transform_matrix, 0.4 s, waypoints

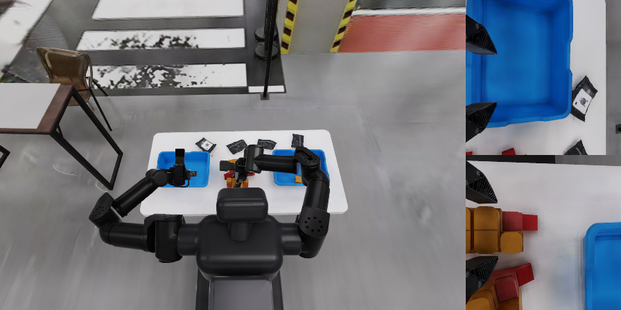R 420 18 108, 1 27 -96, 100 -3 0, 69. L 447 273 183, 50 0 -87, 0 -100 0, 61. Camera -197 2 1437, 52 2 -86, 0 -100 -2
right matrix: 0.031 0.999 0.012 0.420 0.961 -0.033 0.274 0.018 0.274 0.003 -0.962 0.108; gripper: 0.069
left matrix: 0.866 -0.004 0.500 0.447 -0.002 -1.000 -0.004 0.273 0.500 0.003 -0.866 0.183; gripper: 0.061

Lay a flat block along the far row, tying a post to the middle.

right matrix: 0.067 0.997 0.026 0.427 0.958 -0.071 0.277 -0.012 0.278 0.007 -0.960 0.138; gripper: 0.067
left matrix: 0.866 -0.004 0.501 0.447 -0.003 -1.000 -0.004 0.273 0.501 0.002 -0.866 0.183; gripper: 0.060
